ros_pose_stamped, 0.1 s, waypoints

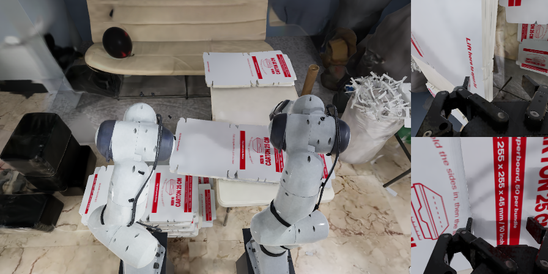R 515 -445 43, 4 15 -99, 23 96 16, 88. L 554 177 54, 29 -65 -70, 14 76 -64, 88. Camera -181 16 1152, 56 -3 -82, -4 -100 1
right_pose: {position: {x: 0.5148, y: -0.4447, z: 0.0428}, orientation: {x: 0.116, y: 0.990, z: 0.078, w: 0.011}}
right_gripper: {position: 0.0878}
left_pose: {position: {x: 0.5537, y: 0.1772, z: 0.0535}, orientation: {x: 0.015, y: 0.923, z: -0.349, w: 0.163}}
left_gripper: {position: 0.0878}

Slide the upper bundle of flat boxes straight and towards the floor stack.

right_pose: {position: {x: 0.5220, y: -0.4258, z: 0.0421}, orientation: {x: 0.111, y: 0.990, z: 0.089, w: 0.007}}
left_pose: {position: {x: 0.5545, y: 0.1778, z: 0.0533}, orientation: {x: 0.015, y: 0.923, z: -0.349, w: 0.162}}
